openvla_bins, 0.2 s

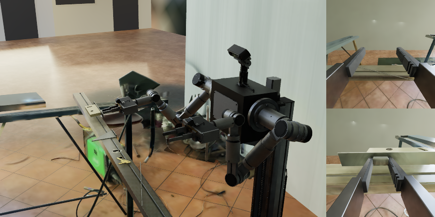R -324 17 2045, -92 25 -31, -38 -31 87, 24. L 22 107 1435, -92 19 -33, -38 -31 87, 54. Base. Head -8 36. Camera 1840, 0 -94 -34

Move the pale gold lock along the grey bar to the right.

128 129 129 128 127 128 0 128 128 128 128 128 128 150 128 128 128 128 128
